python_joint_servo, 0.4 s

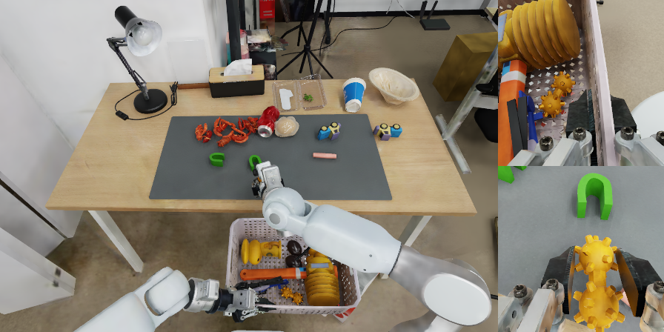R joints -97 -64 95 99 163 -26 51, 584 -5 59, 76 17 -63, 28 -96 7, 34. L joints 50 51 -46 -138 -116 1 45, 214 -29 -18, 4 -82 -57, -99 3 -10, 4. Camera -3 -14 863, 62 5 -78, 2 -100 -5
right.servo_j([-1.689, -1.109, 1.652, 1.724, 2.851, -0.457, 0.887])
right.gripper.move(0.034)
left.servo_j([0.881, 0.895, -0.796, -2.414, -2.019, 0.023, 0.785])
left.gripper.move(0.004)

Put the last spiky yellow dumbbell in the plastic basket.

right.servo_j([-1.665, -1.022, 1.731, 1.787, 2.842, -0.462, 0.948])
right.gripper.move(0.000)
left.gripper.move(0.000)
